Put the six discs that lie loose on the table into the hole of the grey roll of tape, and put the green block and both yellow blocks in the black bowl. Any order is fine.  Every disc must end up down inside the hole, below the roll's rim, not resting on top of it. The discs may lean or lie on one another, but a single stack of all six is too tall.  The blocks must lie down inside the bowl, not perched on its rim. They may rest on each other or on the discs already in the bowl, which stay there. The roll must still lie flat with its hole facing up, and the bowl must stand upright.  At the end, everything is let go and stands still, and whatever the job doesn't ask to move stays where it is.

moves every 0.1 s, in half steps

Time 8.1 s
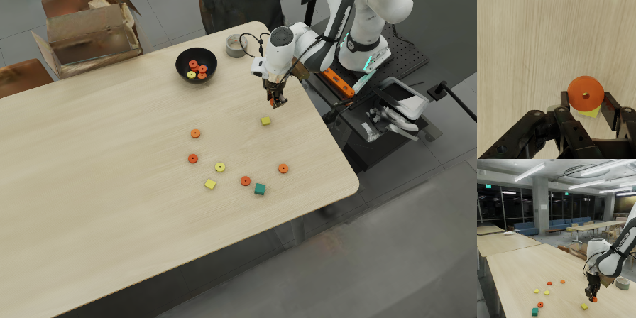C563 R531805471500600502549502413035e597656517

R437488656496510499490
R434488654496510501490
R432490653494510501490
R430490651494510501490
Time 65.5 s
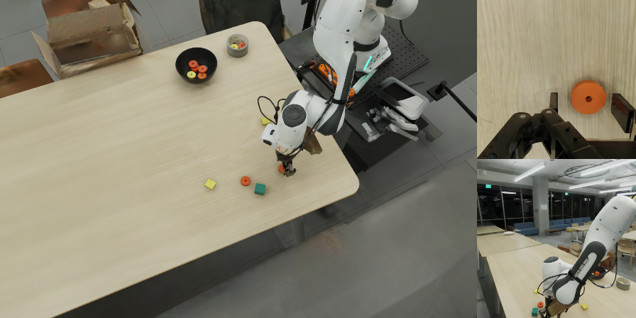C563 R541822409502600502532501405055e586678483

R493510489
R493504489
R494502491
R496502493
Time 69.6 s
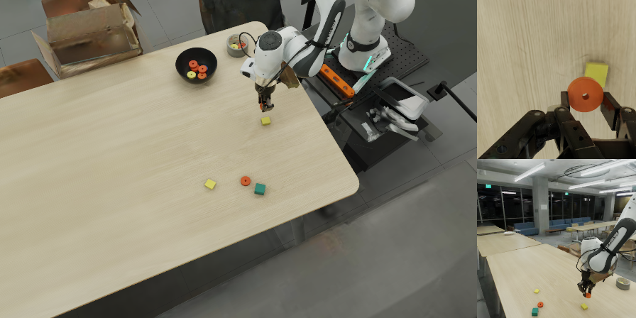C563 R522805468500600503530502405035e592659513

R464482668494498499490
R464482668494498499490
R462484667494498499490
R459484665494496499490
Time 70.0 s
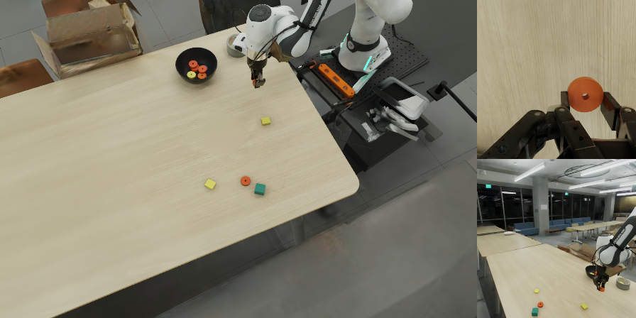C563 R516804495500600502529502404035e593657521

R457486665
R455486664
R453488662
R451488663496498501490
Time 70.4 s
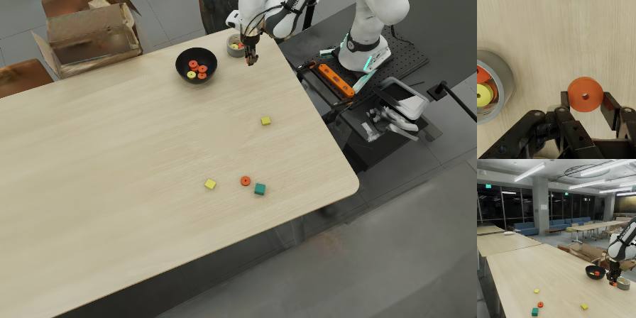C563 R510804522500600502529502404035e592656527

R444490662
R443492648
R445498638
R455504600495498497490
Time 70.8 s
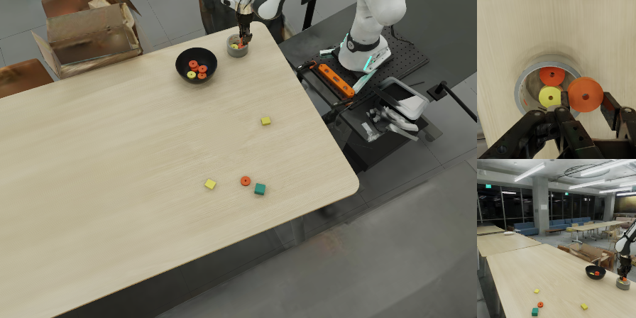C563 R504802546498600502528502404035e590657532

R460506568495496495490
R470506531495496495490
R476504510495496497490
R481502498495496497490
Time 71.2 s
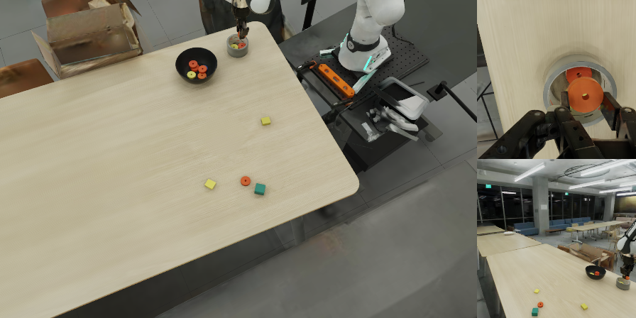C563 R502803553499600502529502404035e586658533

R485500497495498497490
R485500497495498497490
R485500497495498497490
R487500497
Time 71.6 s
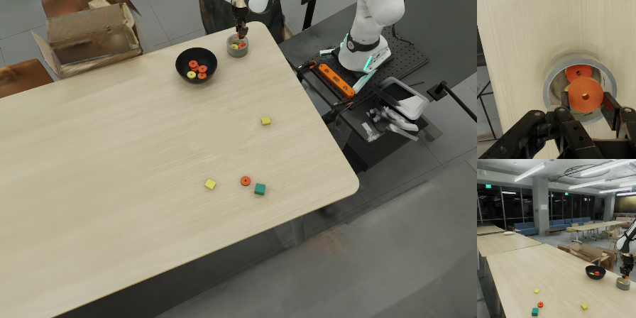C563 R501802553500600501529501404035e586659533

R491502498
R496502499
hold
hold
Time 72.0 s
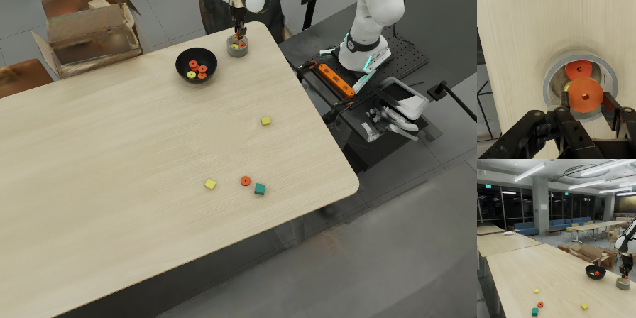C563 R500803552500600500530500405035e585659533

hold
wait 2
R502508500
R502518498
R502534500
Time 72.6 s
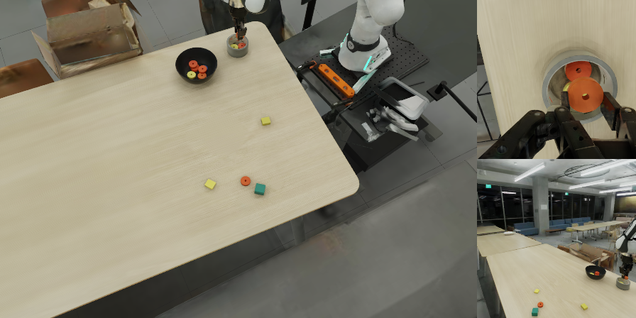C563 R500803552501600500530500404035e584660533

R500550500
R497552503
R495550505
R497536507
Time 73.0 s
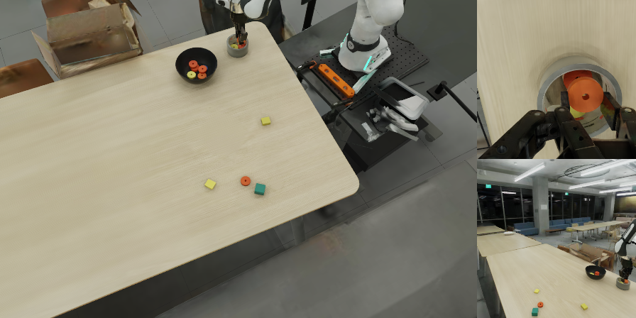C563 R501810552502600499530499404035e580662533

R502524508
R502512508
R504504507
R501502506
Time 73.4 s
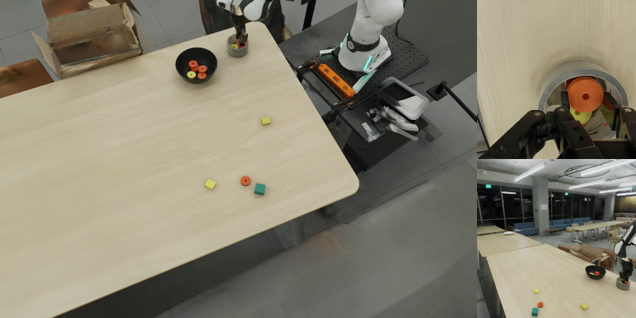C563 R502812552502600499530499404035e578663533

R501500504
hold
hold
R502500502501500504514
R504502501501500504505
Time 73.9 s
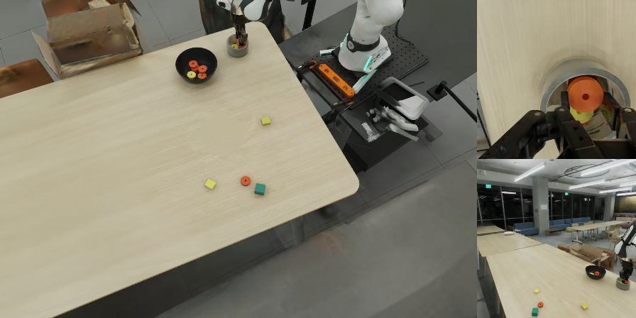C563 R501812553501600500530499404038e578663533

R504502501500500502505
R504500499
hold
hold
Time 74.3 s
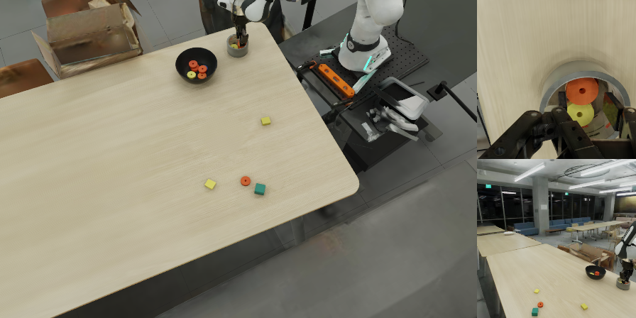C563 R502813553500600500530500404039e578663533

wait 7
R502484500
R502470500
R504460491
R508454482
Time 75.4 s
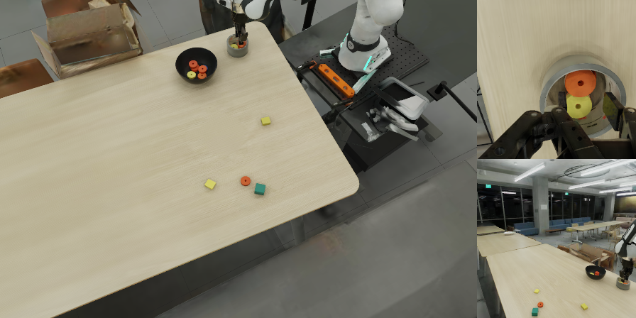C563 R501809552499600499530500404039e580662533

R511466448502500498515
R514478417503502497515
R517490375503504495512
R519498346503504495500
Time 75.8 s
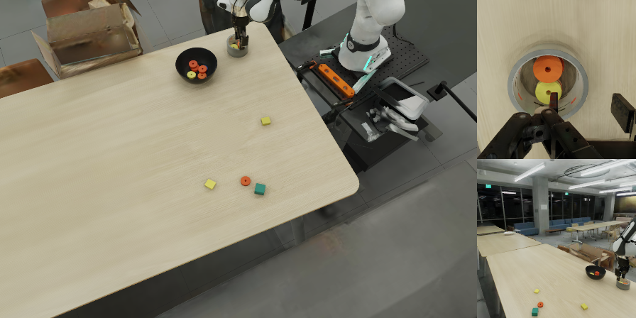C563 R501806543498600498530499405055e584659531

R517500332503504495500
R517500330505506497500
R516500334505506497500
R514500337506506499500
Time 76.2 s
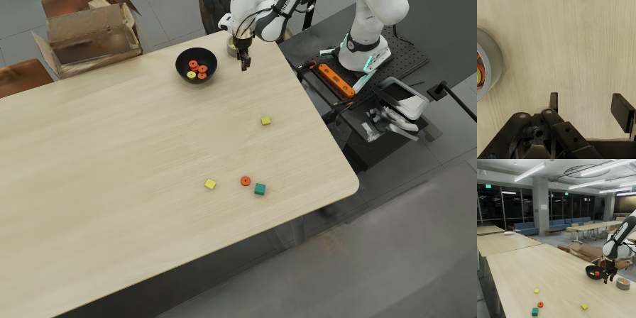C563 R504806512500600497529498404055e586659523

R509500340506506499500
R503500339506508499500
R498504338506508499500
R496512337508508498500
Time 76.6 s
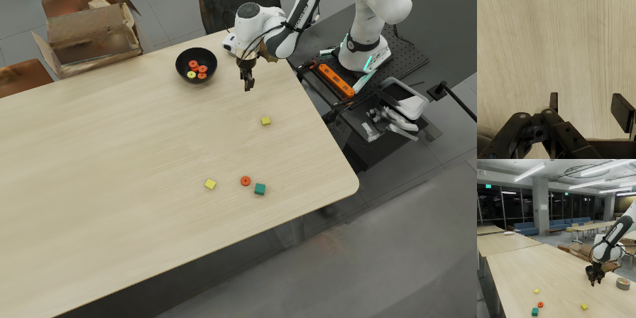C563 R507804486499600496527497404055e588660517

R494522335507506496500
R491530334509506496500
R489538332509506496500
R489542332510508498500
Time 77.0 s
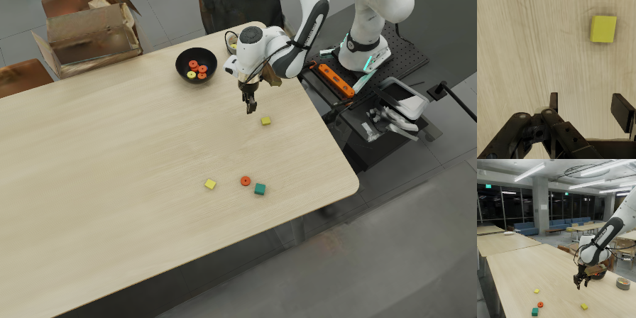C563 R508804459499600496526496403055e586663508

R488544330510508498500
R488546330510508498500
R486544329510506498500
R484544327510506500500
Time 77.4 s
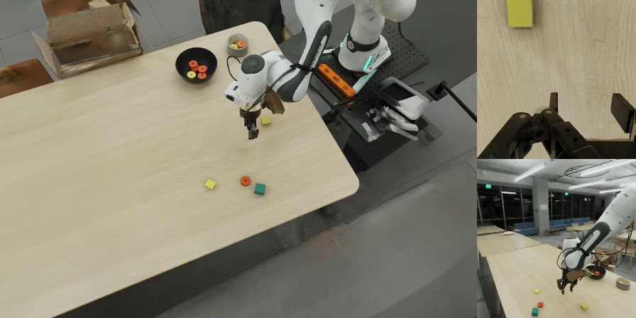C563 R510806437500600495524495403055e583669498

R483544325510508500500
R483544325510508500500
R482542340512506499500
R481540355513506501500
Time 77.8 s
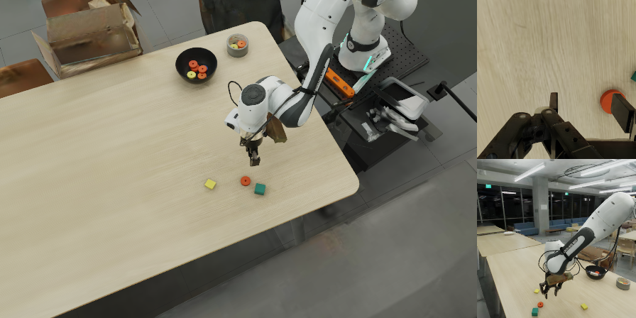C563 R511808408502600495523495403055e580680486

R477538390511506504500
R478534421511506504500
R478532458511506504500
R480528482511504504500
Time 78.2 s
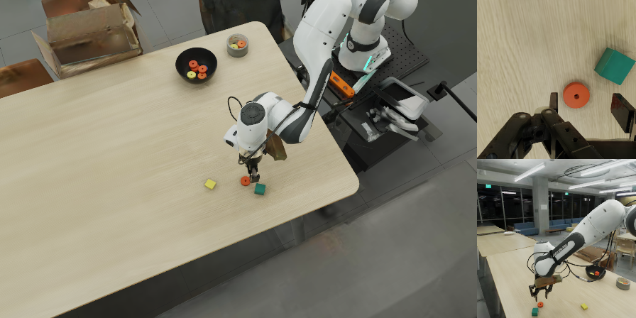C563 R511810396502600495522495402055e578688480

R483526496511504504500
R486524501511504504500
R488522503511504504500
R489522505511504504500
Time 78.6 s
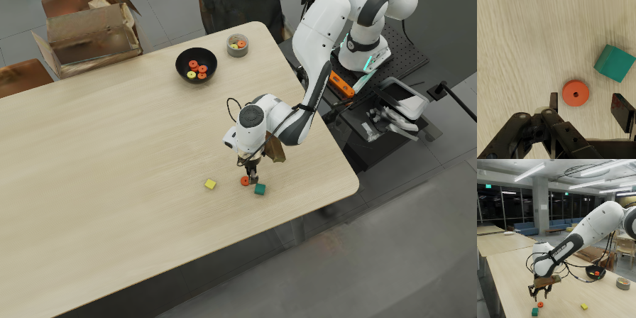C563 R510810396502600497521497402055e578690479

R490520500509504504500
R491514498507502503500
R495508497
hold
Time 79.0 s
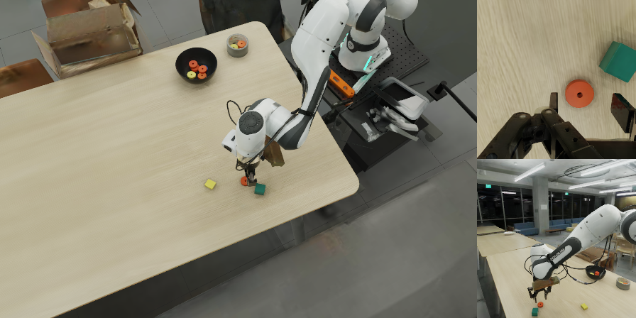C563 R509813395500600500520500402055e577692477

R498496500
R500494502
R501496504
R503498503
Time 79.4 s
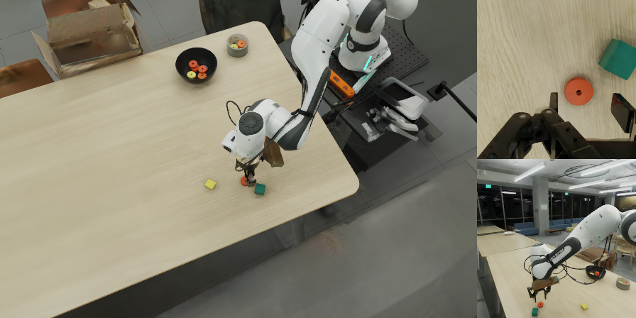C563 R508813395500600501520501402055e577693477

R503498503
R503498503
R503498503
R503498503
R503498503
R505504503
R507512503
R507528503
R504542501
R504550499
R501552494
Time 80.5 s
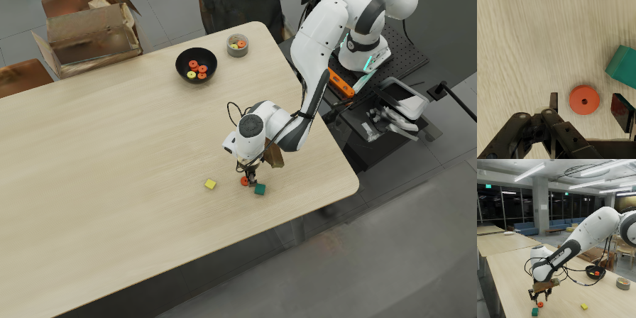C563 R510817397501600502520502402055e577694476

R498544490
R495536489
R495524487
R493516487495500503500
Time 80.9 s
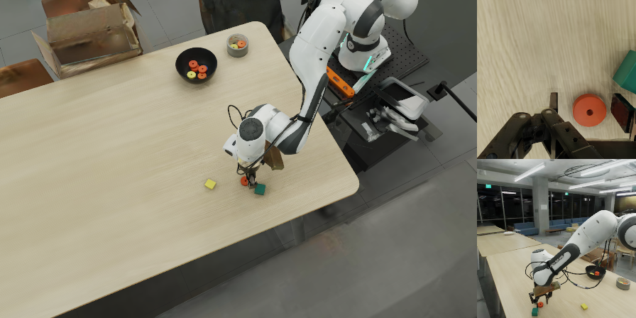C563 R510821397501600502520502402055e576696475

R493510485495500503500
R493508485
R495508487
R495508487
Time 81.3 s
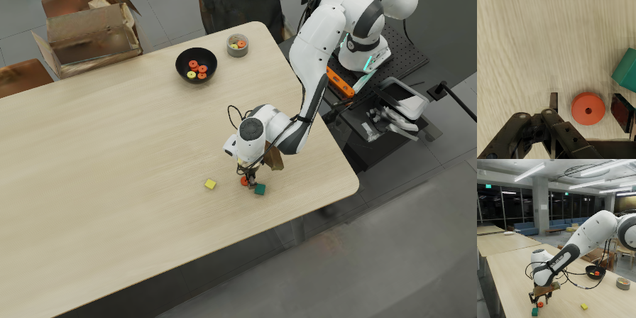C563 R509821397501600501520501402055e576697475

R496508491
R498508492
R499506494
R501502496
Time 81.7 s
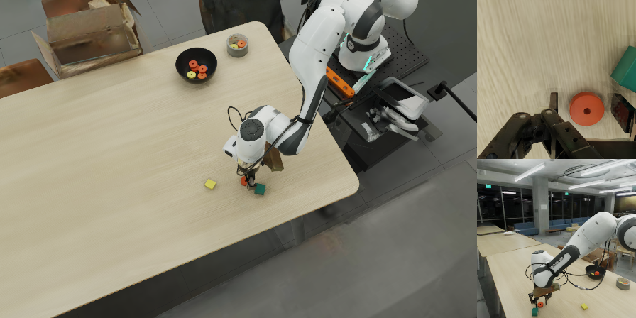C563 R509823396500600501520501402055e576697475

R501498496
R501498496
hold
hold
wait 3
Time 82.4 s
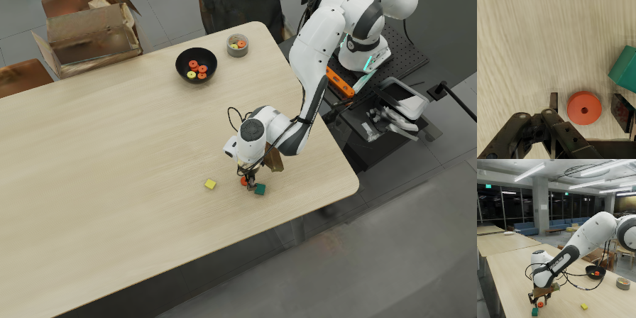C563 R509823395500600500520500402055e576697475

R500500502500500498460
R500500502500500498460
R500498500500500498460
R500498500500500498460
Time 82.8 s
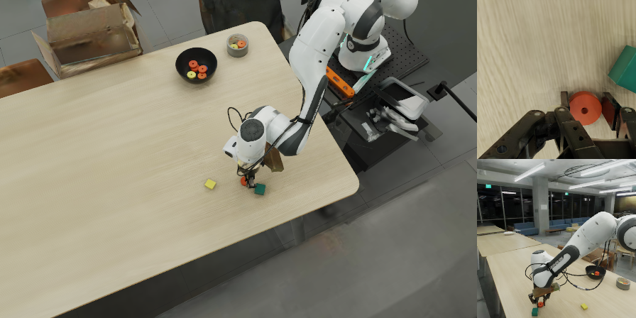C563 R509823395500600500520500402035e576697475

R500500502500500498466
R500500502500500498466
R500500502500500498466
hold
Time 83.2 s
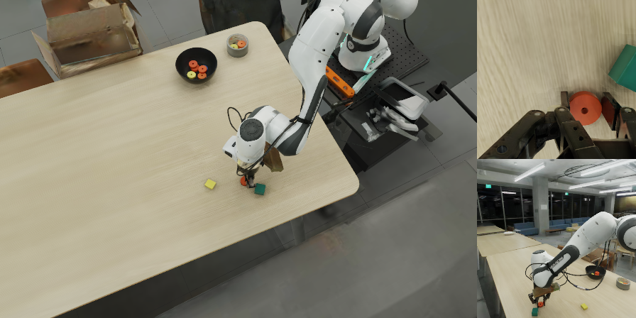C563 R509823395500600500520500402035e576698475

hold
hold
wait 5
R500484500
R500470500
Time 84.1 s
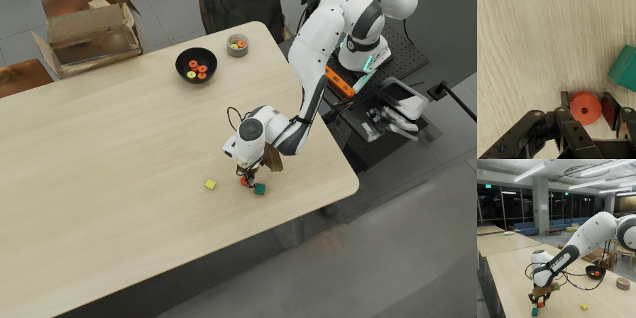C563 R509822395500600500520500402035e576697475

R500436508
R502404518
R502390553
R503390587
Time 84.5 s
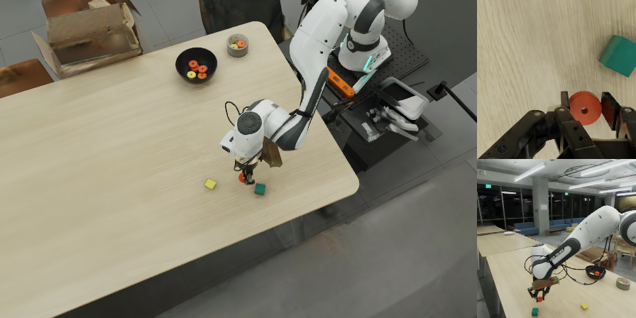C563 R507812396500600499520499402035e576692478

R507418638502498500490
R509444674
R512468698502496500490
R513482704
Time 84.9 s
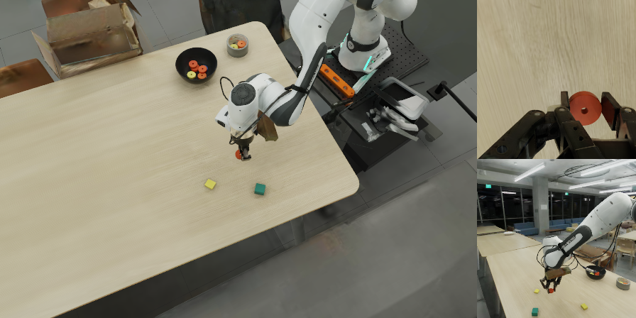C563 R504804417502600501522500402035e578680488

R516488706
R519488701499496504490
R520484696
R521482694497496505490
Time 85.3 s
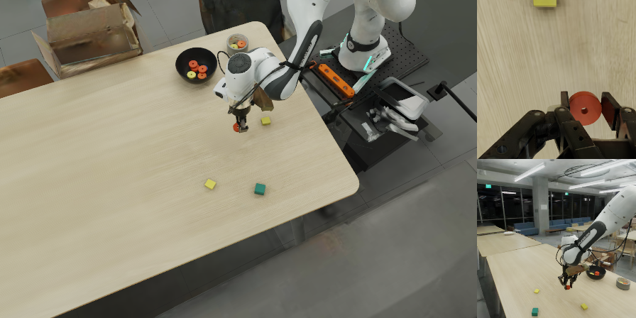C563 R502805445502600501523501403035e580671500

R521482692
R518482691497496503490
R516484689497496505490
R515484685497496505490
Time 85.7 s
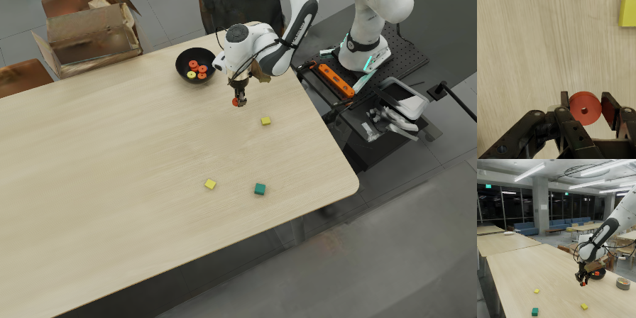C563 R500804473502600501525501403035e582664510

R514486681497496505490
R516486679497496505490
R513486677497496505490
R513486675497496505490
